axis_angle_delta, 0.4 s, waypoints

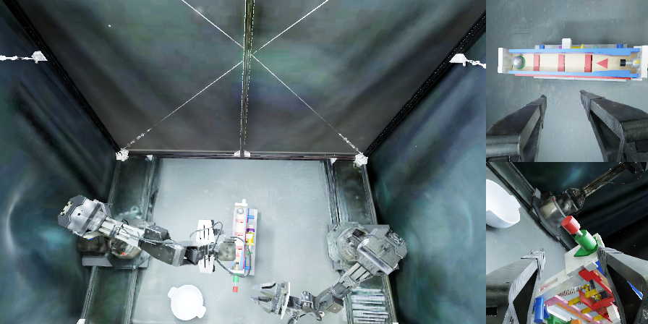R -189 -47 193, 17 99 -1, 53 -8 85, 50. L -37 64 319, 33 -52 -79, -93 -4 -36, 32. Camera -219 19 1244, 45 -2 -89, 1 -100 2

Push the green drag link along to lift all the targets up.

right position: 1.4 -1.6 -0.1; rotation: 0.17 0.97 -0.18 18.5
left position: 0.0 0.0 0.0; gripper: 3.2
